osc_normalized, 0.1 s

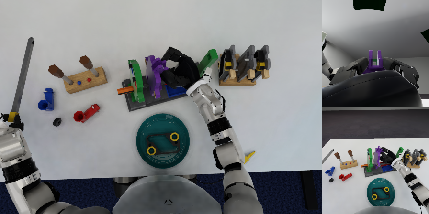R 367 -3 187, -13 74 66, 98 18 0, 26, tips -12 65 124, -13 100 122, -48 41 56. L 253 452 88, 60 -4 -80, 9 100 1, 17, tips 7 65 122, 9 89 129, 47 35 55. Camera 155 15 692, 20 -1 -98, -3 -100 1

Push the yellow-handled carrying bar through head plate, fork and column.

[0.000, 0.000, 0.000, 0.000, 0.000, 0.000, 0.96, 0.000, 0.000, 0.000, 0.000, 0.000, 0.000, 0.000, 0.000, 0.000, 0.002, 0.000, 0.042, 0.000, 0.000, 0.000, 1.00, 0.000, 0.000, 0.000, 0.000, 0.000, 0.000, 0.000, 0.000, 0.000]
